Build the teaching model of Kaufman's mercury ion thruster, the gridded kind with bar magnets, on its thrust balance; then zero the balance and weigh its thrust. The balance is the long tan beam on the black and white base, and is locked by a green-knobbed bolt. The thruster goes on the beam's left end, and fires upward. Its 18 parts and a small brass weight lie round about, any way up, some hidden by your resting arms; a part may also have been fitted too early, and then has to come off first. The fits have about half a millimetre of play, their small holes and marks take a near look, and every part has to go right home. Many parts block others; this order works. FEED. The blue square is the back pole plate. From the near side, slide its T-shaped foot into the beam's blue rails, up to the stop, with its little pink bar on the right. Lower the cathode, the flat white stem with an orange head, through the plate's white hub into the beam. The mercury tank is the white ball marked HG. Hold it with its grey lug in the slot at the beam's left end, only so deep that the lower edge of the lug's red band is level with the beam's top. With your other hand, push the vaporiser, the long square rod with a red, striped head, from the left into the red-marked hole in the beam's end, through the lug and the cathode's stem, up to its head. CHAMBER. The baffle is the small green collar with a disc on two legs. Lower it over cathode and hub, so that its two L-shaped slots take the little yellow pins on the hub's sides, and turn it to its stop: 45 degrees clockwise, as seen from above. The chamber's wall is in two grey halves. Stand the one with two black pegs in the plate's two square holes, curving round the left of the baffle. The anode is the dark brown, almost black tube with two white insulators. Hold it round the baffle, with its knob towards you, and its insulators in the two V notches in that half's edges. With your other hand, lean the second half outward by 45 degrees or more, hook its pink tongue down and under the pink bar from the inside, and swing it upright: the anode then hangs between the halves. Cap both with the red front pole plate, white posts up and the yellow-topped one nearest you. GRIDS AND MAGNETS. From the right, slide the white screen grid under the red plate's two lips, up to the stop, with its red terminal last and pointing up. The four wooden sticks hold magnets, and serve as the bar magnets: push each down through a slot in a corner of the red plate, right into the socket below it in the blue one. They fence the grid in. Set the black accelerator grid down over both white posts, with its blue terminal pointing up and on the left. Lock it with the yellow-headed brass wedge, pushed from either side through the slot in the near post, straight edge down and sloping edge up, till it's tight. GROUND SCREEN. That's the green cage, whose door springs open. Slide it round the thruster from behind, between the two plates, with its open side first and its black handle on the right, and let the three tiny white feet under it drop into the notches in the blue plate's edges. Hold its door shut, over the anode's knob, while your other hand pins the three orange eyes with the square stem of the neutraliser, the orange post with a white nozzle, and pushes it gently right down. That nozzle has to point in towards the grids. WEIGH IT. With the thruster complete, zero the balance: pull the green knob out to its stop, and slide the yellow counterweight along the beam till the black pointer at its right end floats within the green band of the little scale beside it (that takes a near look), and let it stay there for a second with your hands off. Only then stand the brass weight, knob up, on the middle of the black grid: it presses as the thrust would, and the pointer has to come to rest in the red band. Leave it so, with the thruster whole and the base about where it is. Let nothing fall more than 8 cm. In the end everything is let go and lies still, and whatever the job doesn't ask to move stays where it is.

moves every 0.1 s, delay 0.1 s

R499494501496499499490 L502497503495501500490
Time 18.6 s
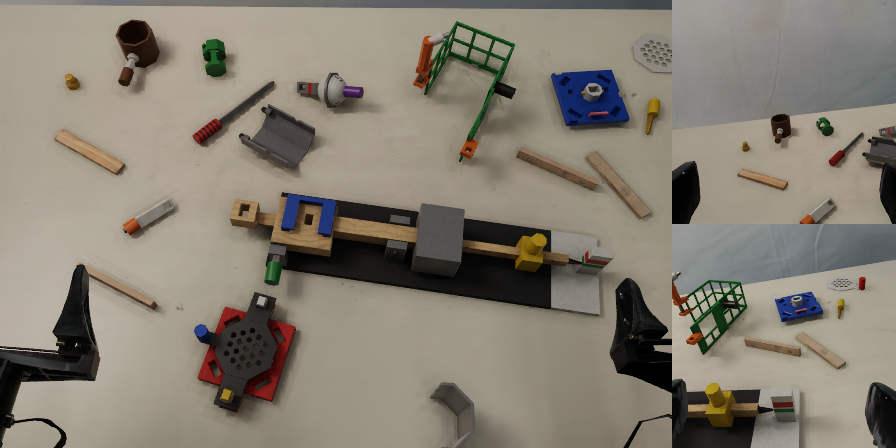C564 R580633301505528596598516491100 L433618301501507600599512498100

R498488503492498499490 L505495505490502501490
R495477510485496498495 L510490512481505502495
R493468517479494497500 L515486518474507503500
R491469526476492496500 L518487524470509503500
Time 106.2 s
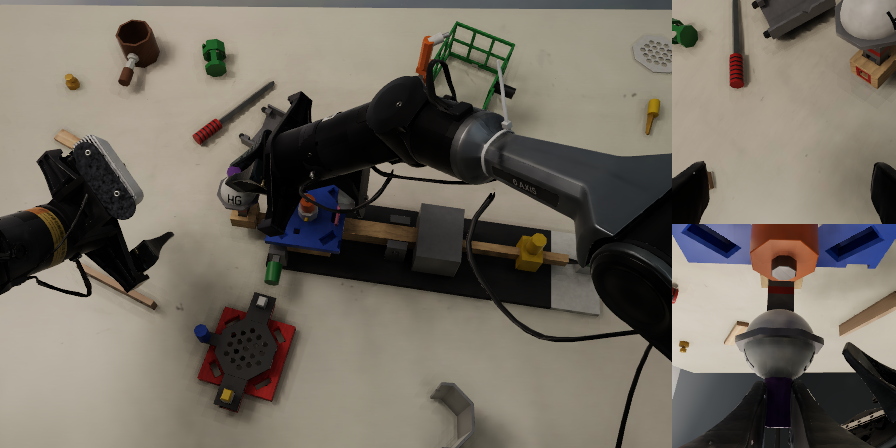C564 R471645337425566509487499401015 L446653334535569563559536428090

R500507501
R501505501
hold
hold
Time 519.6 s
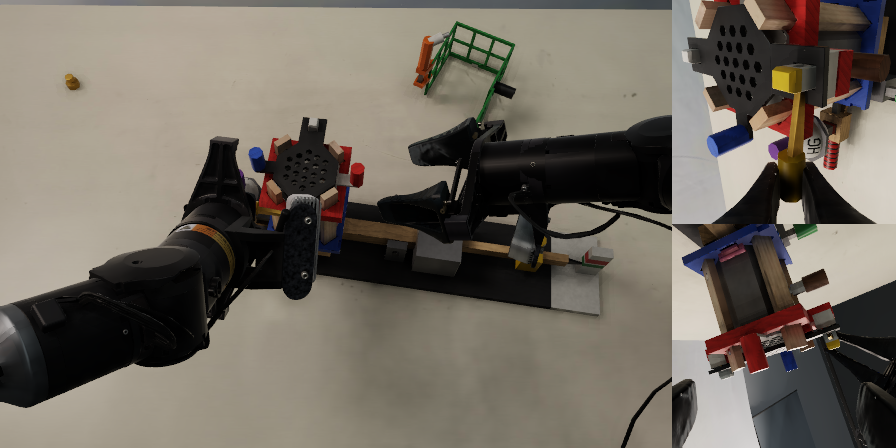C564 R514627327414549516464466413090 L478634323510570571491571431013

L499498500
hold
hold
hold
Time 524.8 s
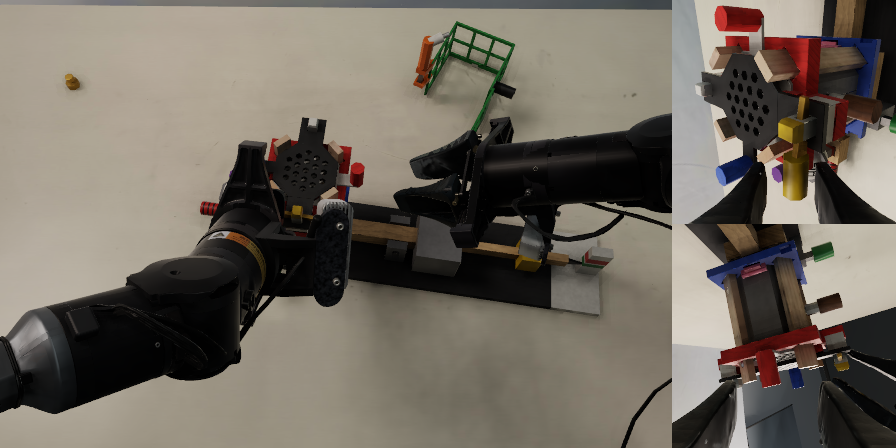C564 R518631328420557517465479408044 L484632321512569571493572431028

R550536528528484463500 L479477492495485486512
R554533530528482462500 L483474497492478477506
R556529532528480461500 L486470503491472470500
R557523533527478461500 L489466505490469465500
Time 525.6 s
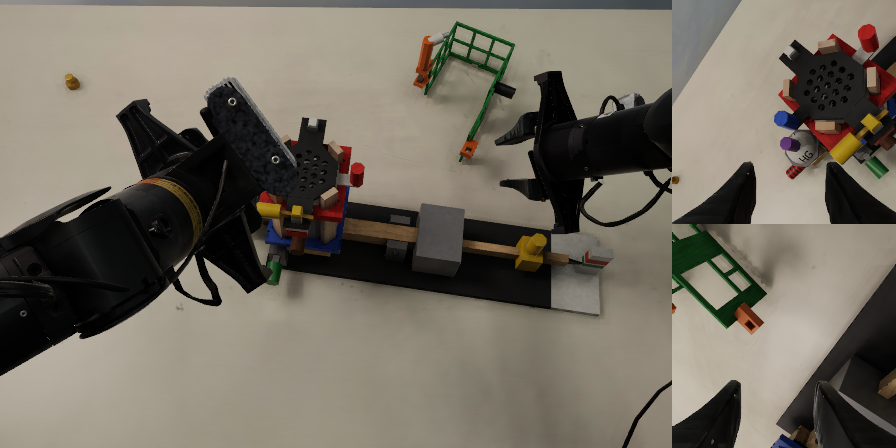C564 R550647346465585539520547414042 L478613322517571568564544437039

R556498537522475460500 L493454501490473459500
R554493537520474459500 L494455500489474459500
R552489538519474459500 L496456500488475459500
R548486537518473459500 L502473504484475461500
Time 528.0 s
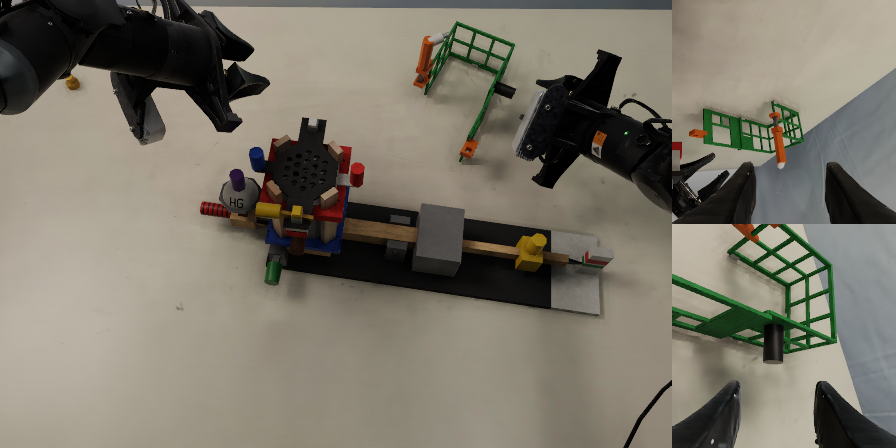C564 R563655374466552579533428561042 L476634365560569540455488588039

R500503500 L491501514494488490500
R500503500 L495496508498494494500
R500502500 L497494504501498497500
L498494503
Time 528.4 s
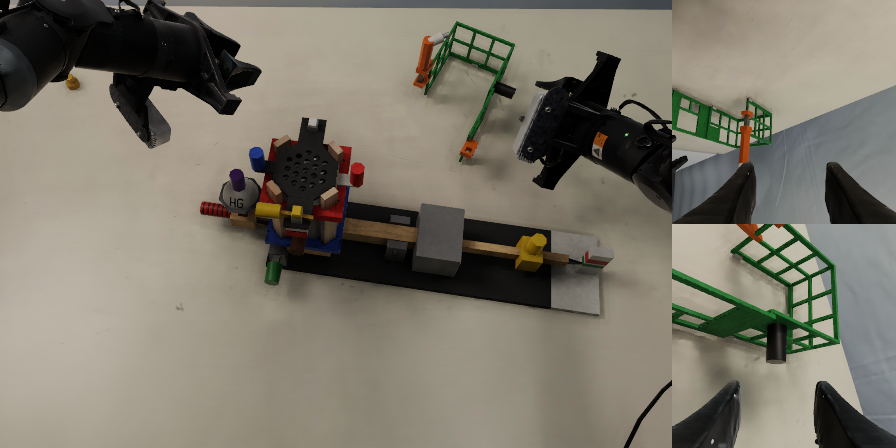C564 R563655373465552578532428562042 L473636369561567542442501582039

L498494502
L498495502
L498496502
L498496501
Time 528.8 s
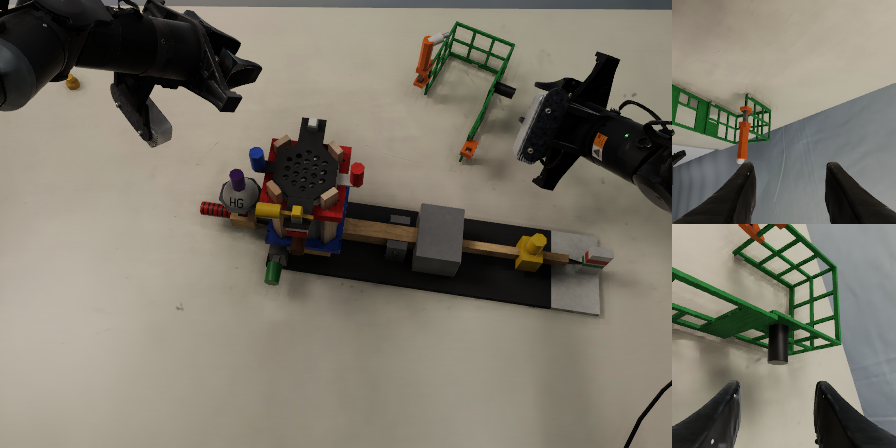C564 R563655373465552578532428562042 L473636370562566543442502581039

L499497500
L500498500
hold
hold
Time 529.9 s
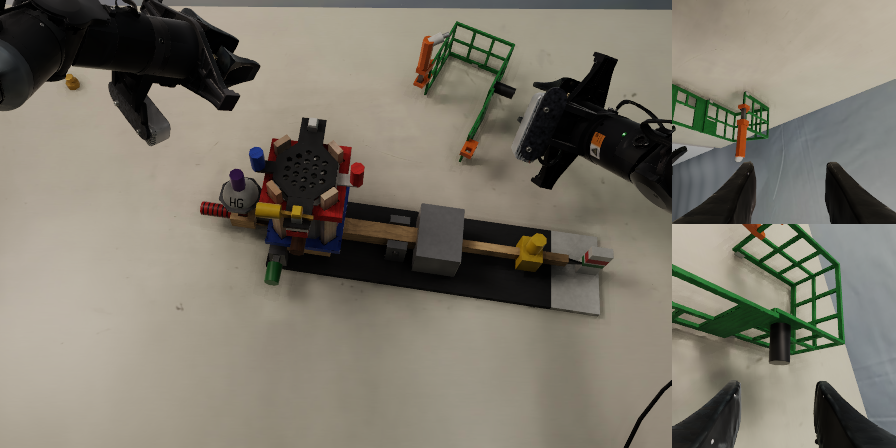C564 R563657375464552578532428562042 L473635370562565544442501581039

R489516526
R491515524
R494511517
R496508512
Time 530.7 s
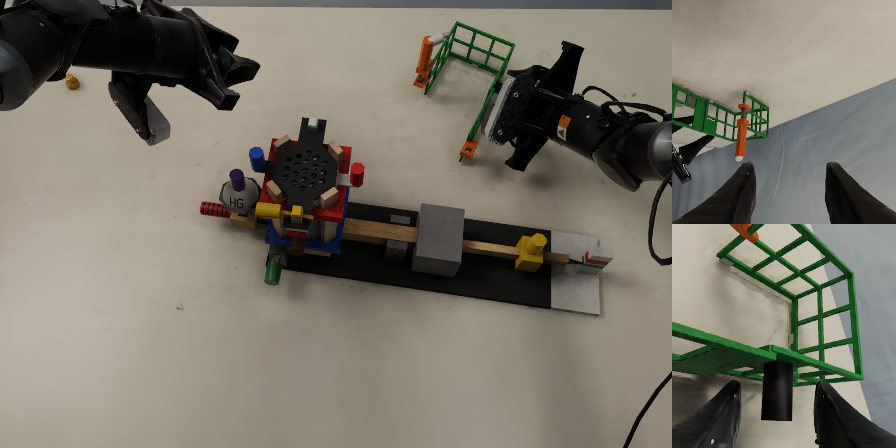C564 R558664385464551578532428562037 L473635370562565544442501581039

R500501501500501499492
hold
hold
hold
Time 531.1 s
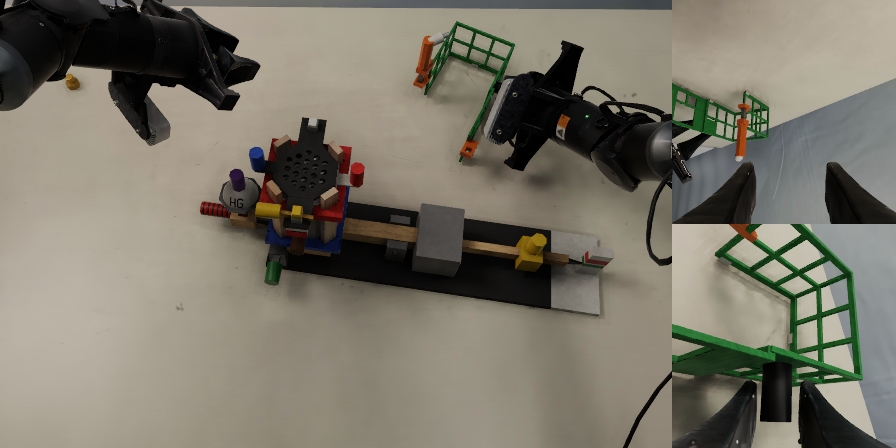C564 R558664385464551578532428561025 L473635370562565544442501581039

R500501500500500500476
R500500500500500500476
R500500500500500500487
R500500500500500500487
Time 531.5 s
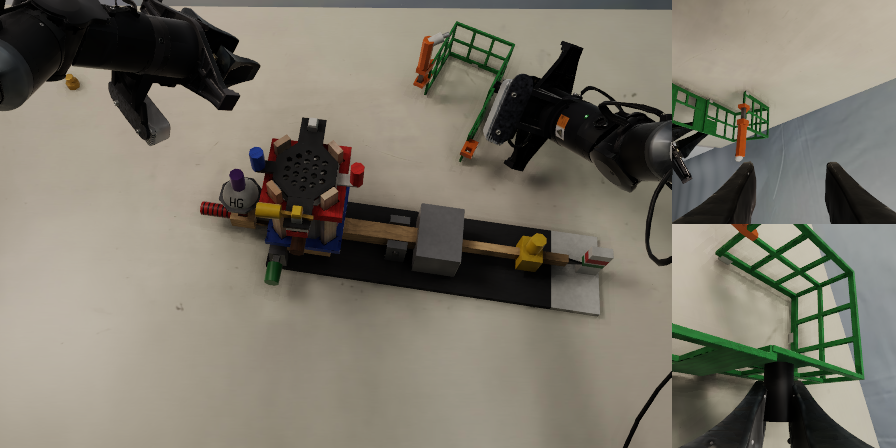C564 R558664385465551578532428561014 L473635370562565544442501581039

R500500500500500500487
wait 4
R499495499
R498490499500499500490
R489480499500497500490
R481470499500496500490
R465467499501492500490
R453467500502490501490
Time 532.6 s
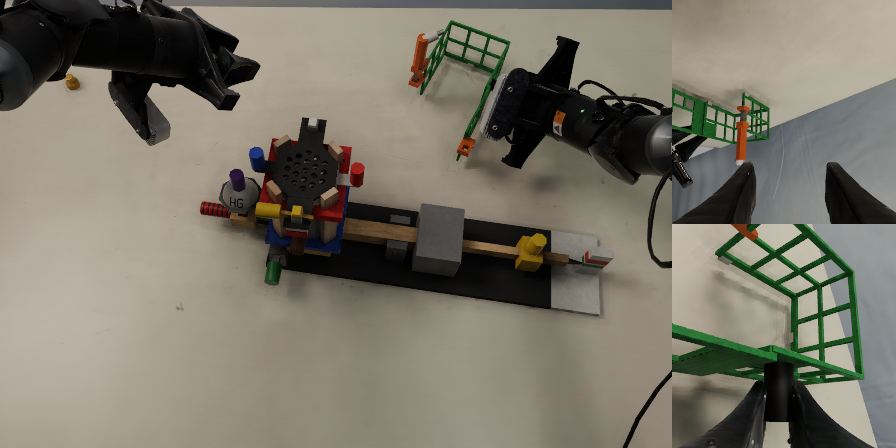C564 R555661385463553576530429564014 L473635370562565544442501581039

R444475499502488501490
R441482498502488501490
R440486498502488501490
R441490498502488501490
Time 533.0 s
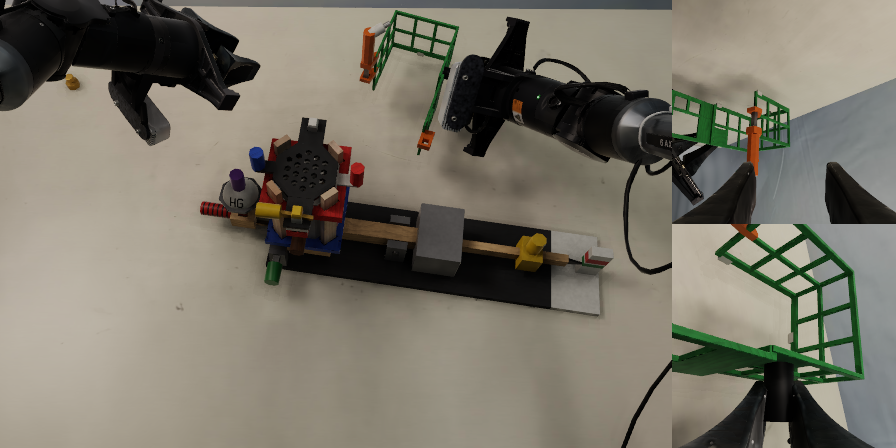C564 R537654384454552572521428566014 L473635370562565544442501581039

R442494497501488501490
R444497497500489500490
R455497497500491500490
R466496498500493500490
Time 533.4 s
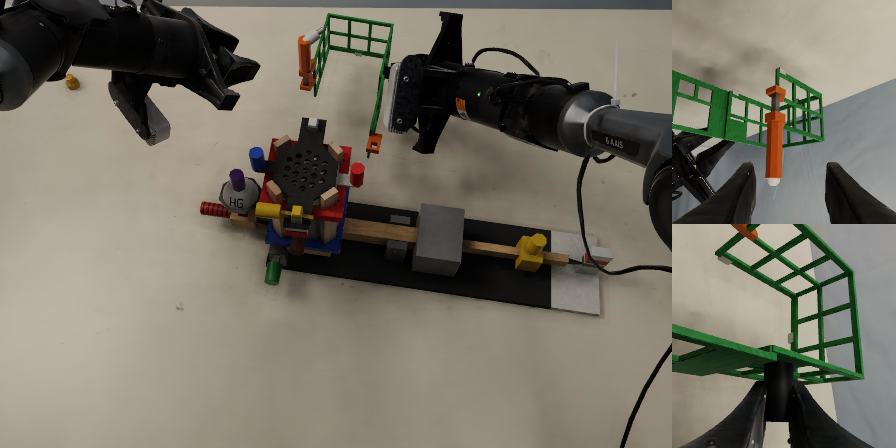C564 R517653383444551565513428568014 L473635370562565544442501581039

R481497499500496500490
R494497501
R499497501
R500496501
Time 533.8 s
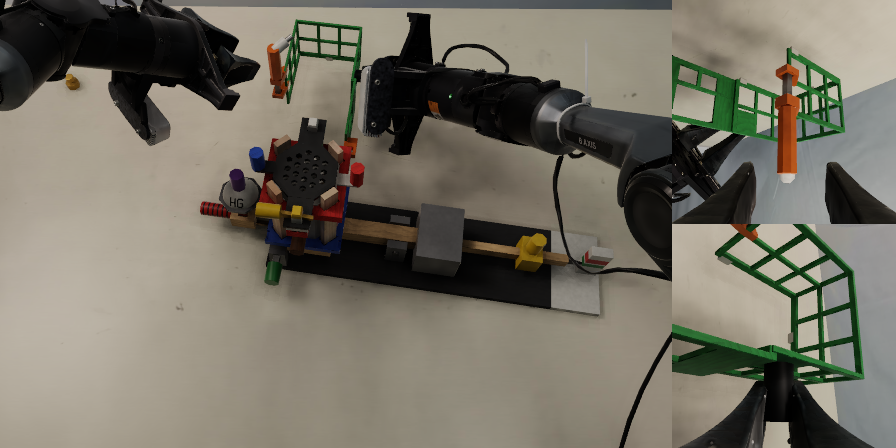C564 R510654382441552562509428569014 L473635370562565544442501581039

R500496501
R500496501
R500496501
R500497501
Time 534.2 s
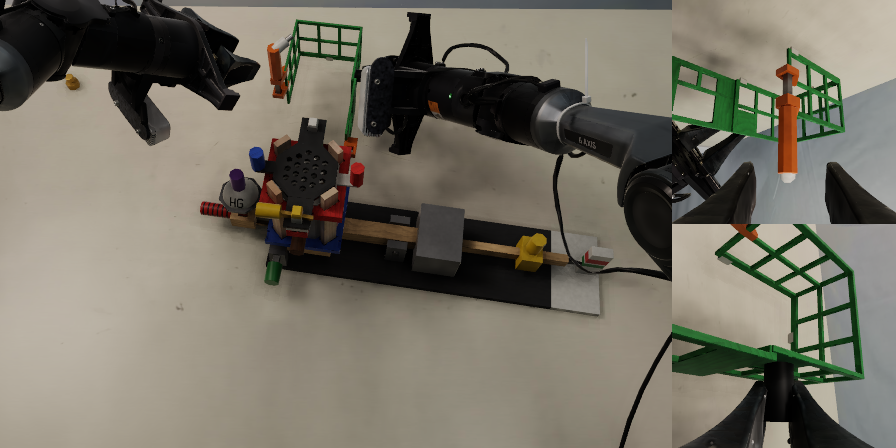C564 R510653382441552562509428569014 L473635370562565544442501581039

R500497500
R500497500
R500498500
R500498500
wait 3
L503503501500500500491
L507506503500500499491
L512512507500500499495
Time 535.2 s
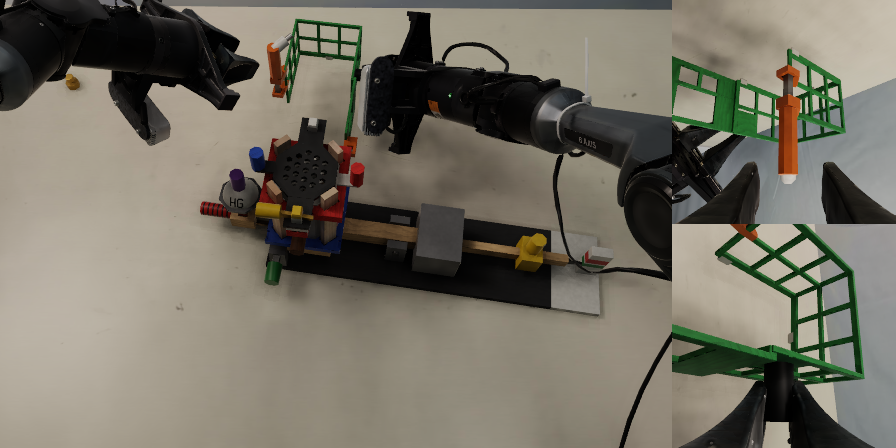C564 R510653382441552562509428569014 L473635370562565544441501581033

L516520510
L518524511
L518523511499500499500
L516518510
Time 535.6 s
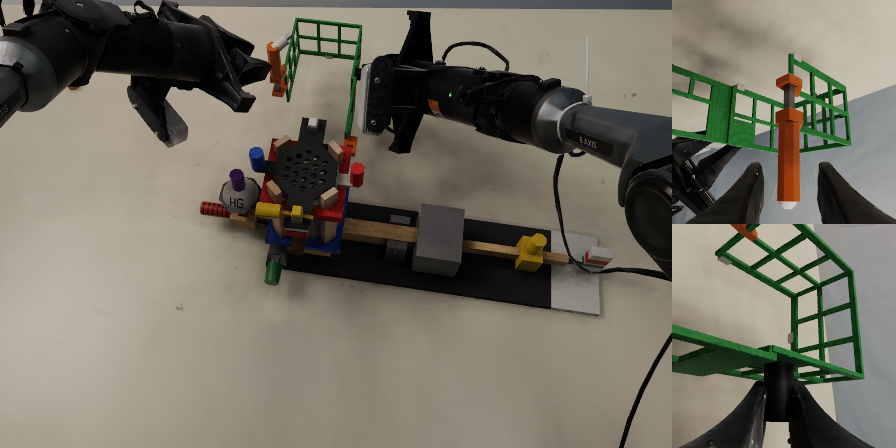C564 R510653382441551562509428568014 L477640373562564544441502581031

L514515509
L511512507
L509510506
L506507504
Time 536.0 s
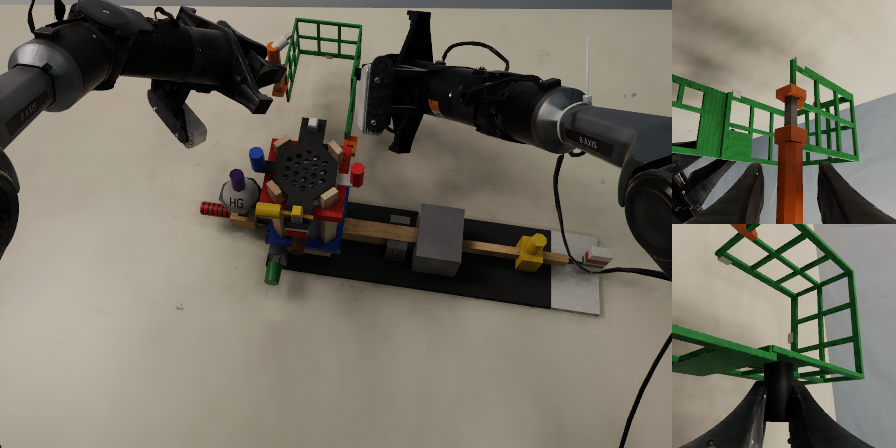C564 R510653382441551562509428568014 L481644375563564544441502581031

L505506502
L504505501
L504505501
L503505501
L503505501
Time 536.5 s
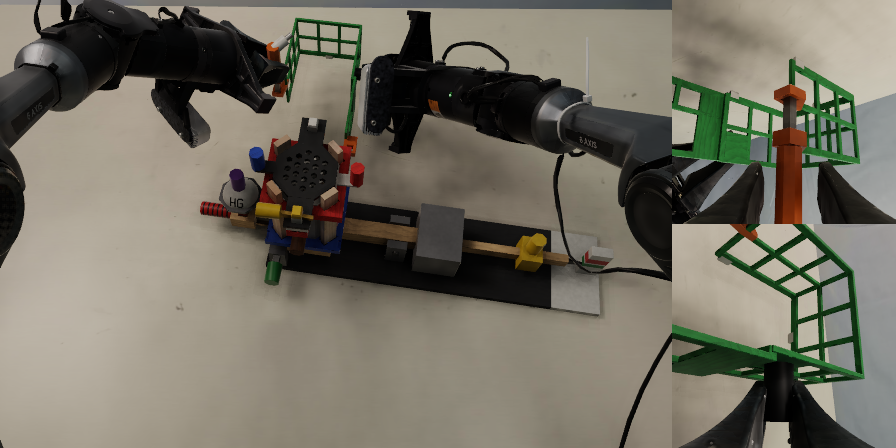C564 R510653382441551562509428568014 L481644376563564544441502581031

L503504500
L502502500
hold
hold
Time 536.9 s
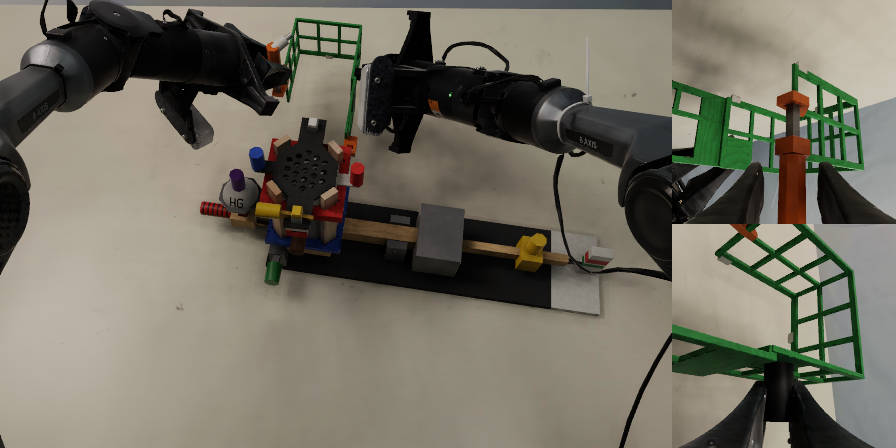C564 R510653382441551562509428568014 L482646376563564544441502581031

hold
L498500501500500500492
L496501501500499500492
L496501501500499500474
L496501501500499500477
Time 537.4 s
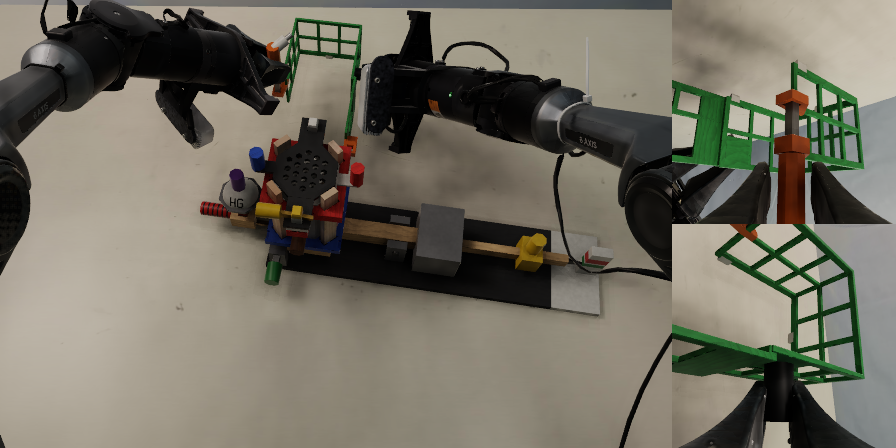C564 R510653382441551562509428568014 L482645376563564544441502581018

L496501500500499500488
L496501500500500500488
L496502500500499500488
L497502500
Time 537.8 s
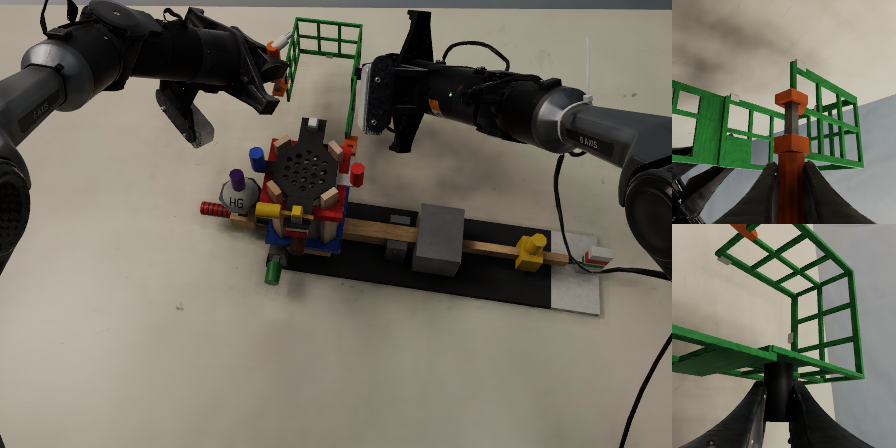C564 R510653382441551562509427568015 L482645376563564544441502581013

L498502499
L498501499
L498501499
L498501499
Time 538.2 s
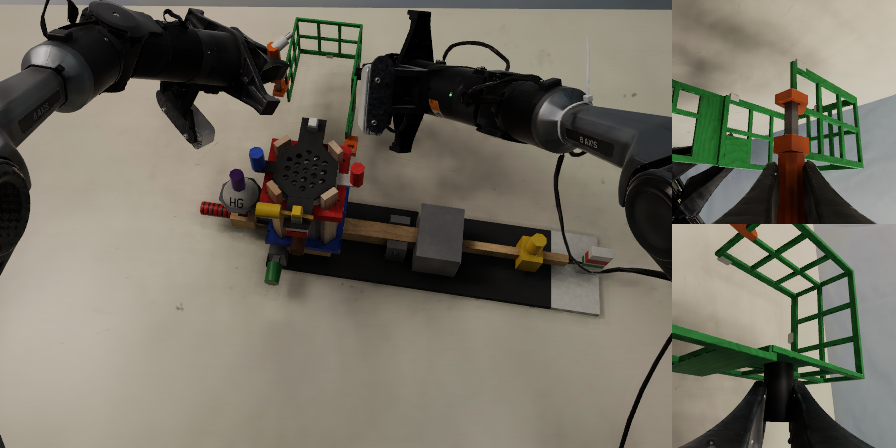C564 R510653382441552562509427568015 L482645376563563545441502581013

L498501500
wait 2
L499500500500500500514
L499500500500500500514
L499500500500500500510
hold
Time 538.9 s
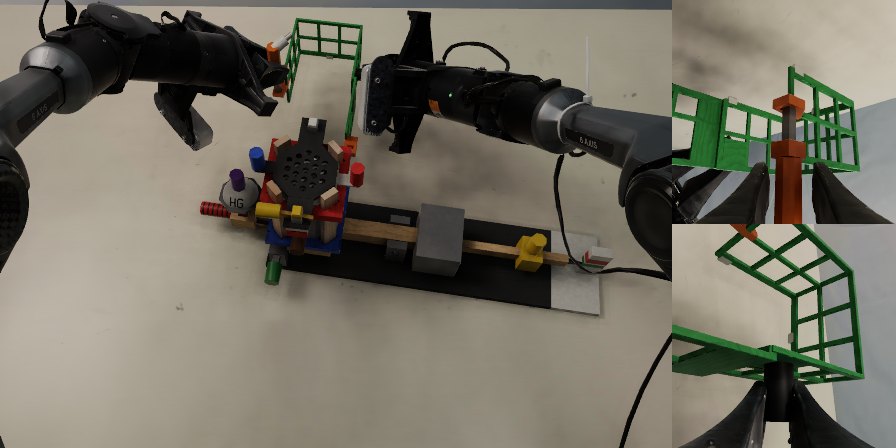C564 R510653382441552562509428568015 L481646376563564545440502580025

L502498500
L502498500
L502495500
L501492500501501499500
L501487500502501497500
L502481500503501496500
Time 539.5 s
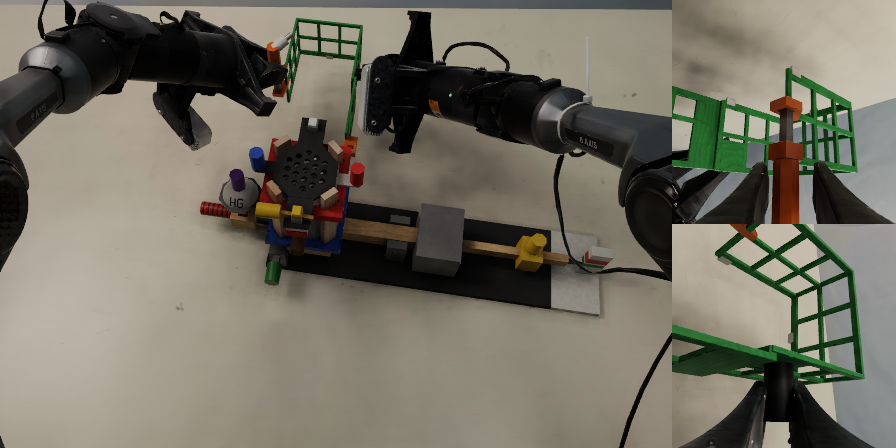C564 R510653382441552562509428568015 L481646376562564545440502580025

L502477499504501495500
L503477499504501494500
L503480498503501495500
L502485497502501496500
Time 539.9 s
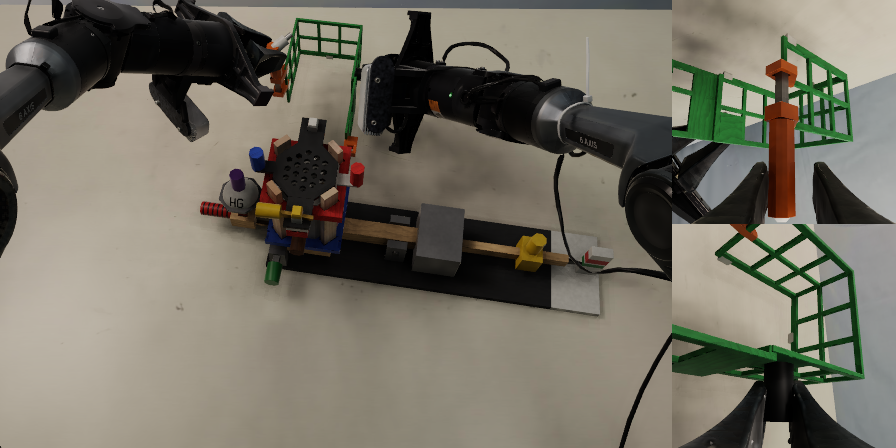C564 R510653382441552562509428568015 L481640377565559548440500580026

L502490497500501497500
L502494497
L502496497
L502496498
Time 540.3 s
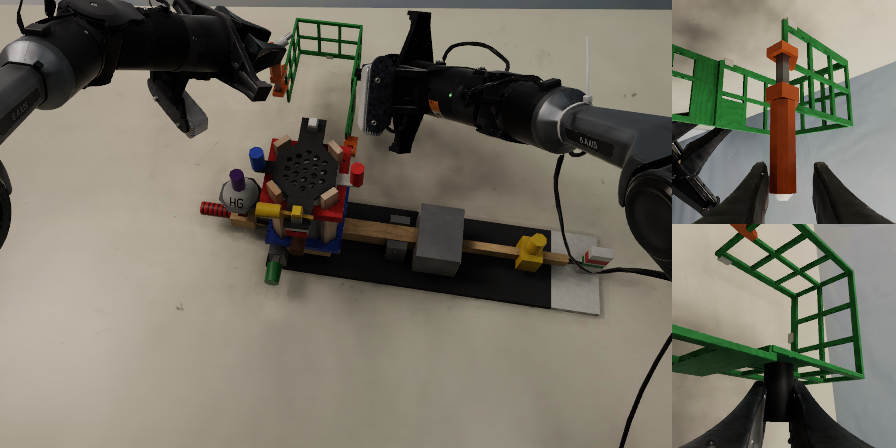C564 R510653382441552562509428568015 L481638377566558548441500580026

L502496498
L502496498
L502496498
L501497499
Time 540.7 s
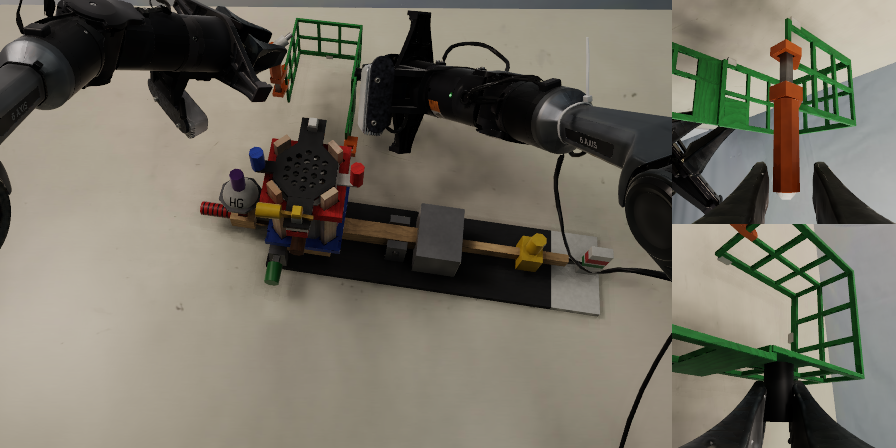C564 R510653382441552562509428568015 L481638377566558548441501581026

hold
hold
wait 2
L502499500500500500496
L503499499
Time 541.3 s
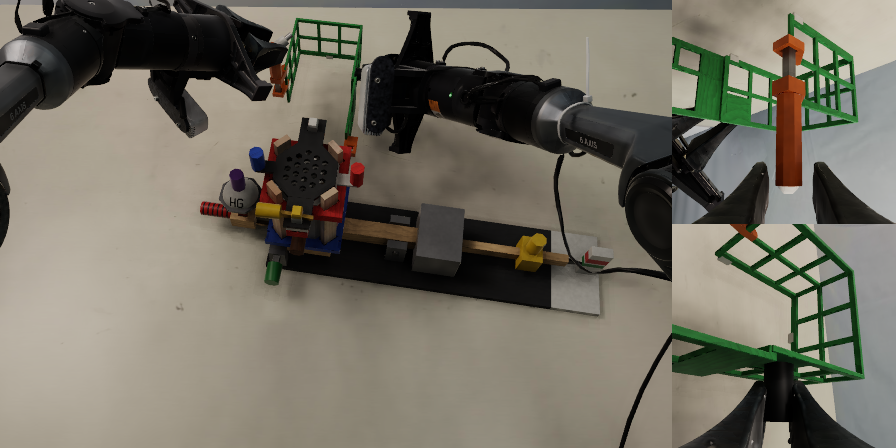C564 R510653382441552562509428568015 L482637376567557548441501581025

L503499499500500500476
L502500500501500500478
L501501500500500500488
L501501500500500500488
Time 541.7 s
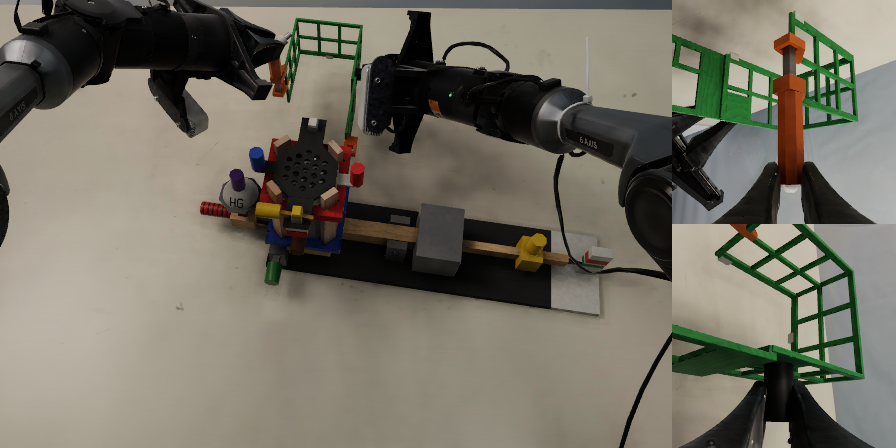C564 R510653382441552562509428568015 L482637376567557548441502581013

L501501500500500500488
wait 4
L501498500
L501496500
L500492500
L498487501
L498483500
L499480500
R502502500 L499477500
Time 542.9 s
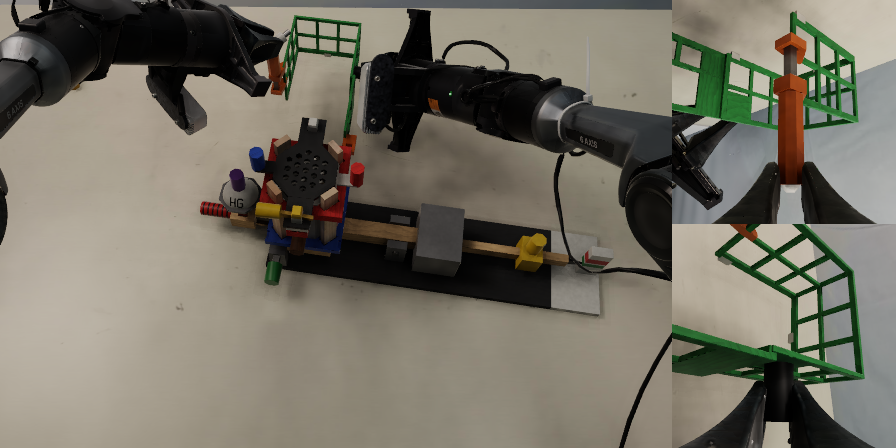C564 R510652382440550562510427568015 L481635376566558547441502580013

R503504500 L500475500
R503506500 L500472500
R504507499 L500470500
R504508499 L501469499
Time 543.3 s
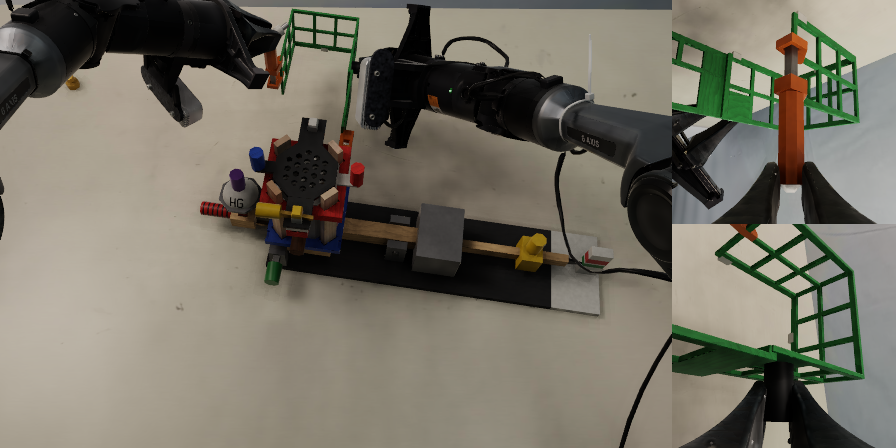C564 R509650382439549562512428568014 L481633377566559547441501581013

R505510499500500497490 L501469499501499497490
R505510499500500497490 L501472499501498496490
R505510499500500496490 L502473500501498496490
R506511499499500496490 L502475500501499496490
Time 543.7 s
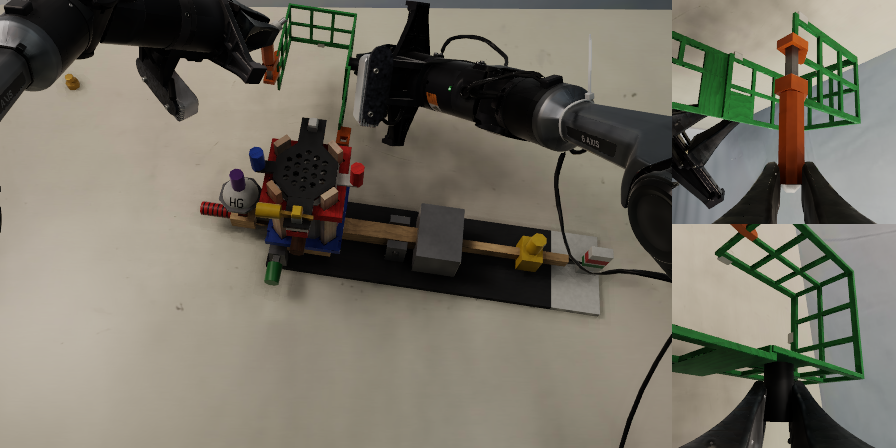C564 R508649382438547563513427567014 L480631376565560547442500581013

R506511499498500497490 L502475500501499495490
R506510499498501497490 L502476500502499495490
R505510499498501497490 L502475500502499495490
R505509499 L503477501502499496490
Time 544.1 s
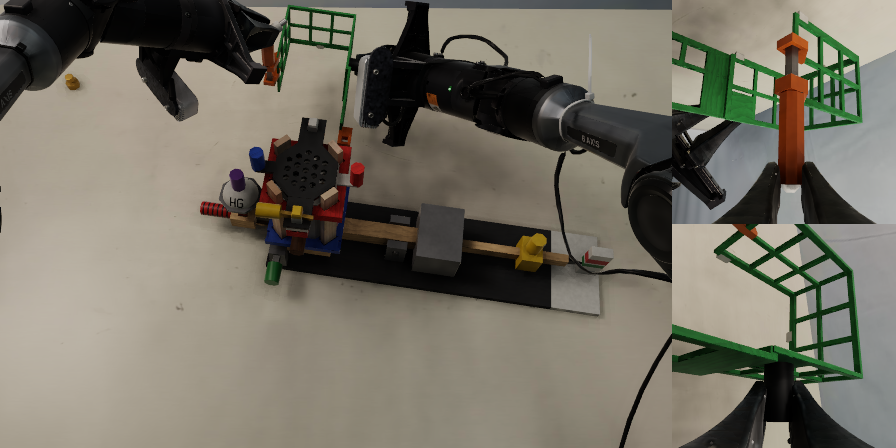C564 R508649382438547563512427567014 L480631376565561546442500581013

R505509499 L503478501502499496490
R505511499498501498490 L503481500501499496490
R505513499498501497490 L502485501501498496490
R505516499497501497490 L502488501501499497490
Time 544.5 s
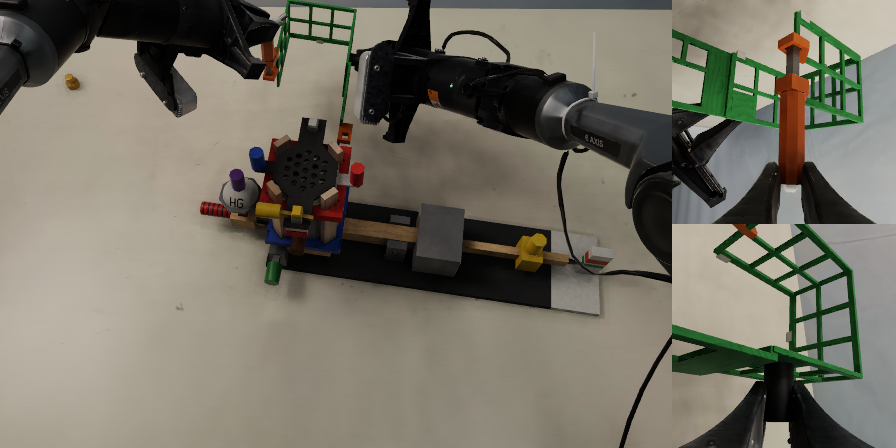C564 R508647383438546563513426566014 L481629376565560546442500582013

R505517499497501497490 L502491501
R506518499497501497490 L502493501
R506519498497501496490 L501494501
R506520498496501496490 L500496501
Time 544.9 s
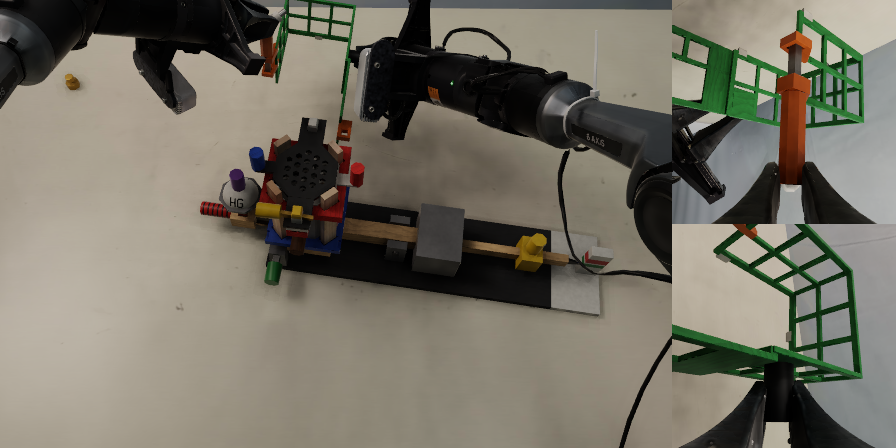C564 R508645383437545564513425565014 L481627376566559547442501581013

R506521498496501496490 L500497501
R506522497496501496490 L500498501
R506523497496501496490
R506523497496501496490
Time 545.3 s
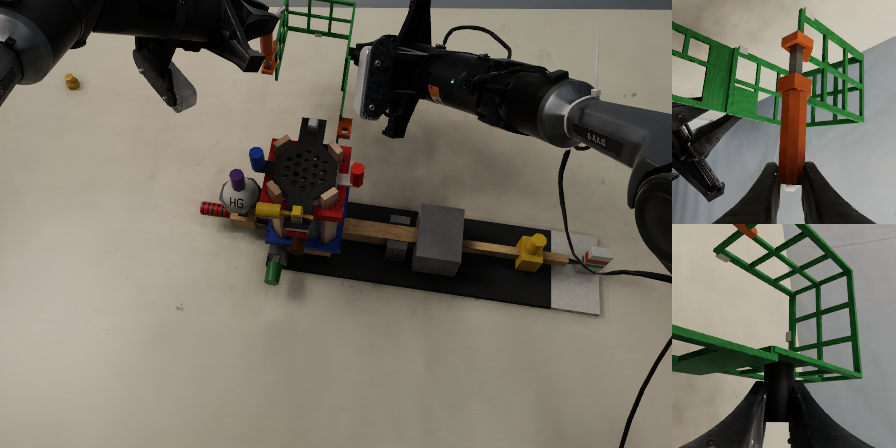C564 R508645383437544564513425565014 L481626376566559547441501581013

R506523497496501496490
R506523497495501496490 L500503500
R506524496495501496490 L500506500
R506523496495501496490 L502512500
